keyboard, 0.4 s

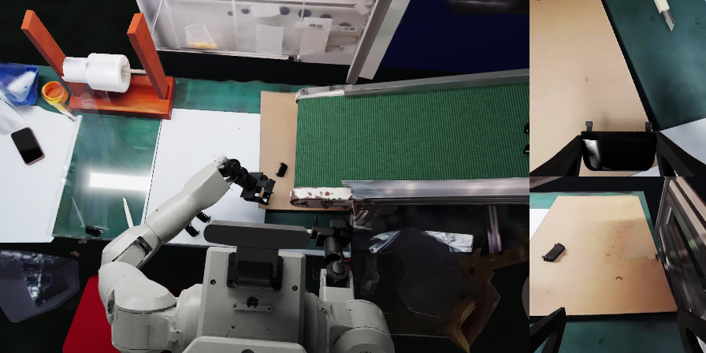R 244 1278 321, 3 39 92, 100 4 -4, 89. L 29 1369 431, 62 75 -24, -35 -1 -94, 56. Camera 1423, 2 94 35, 100 -2 0

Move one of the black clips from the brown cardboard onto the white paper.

R> x1 L> a58 r3 s6 x6
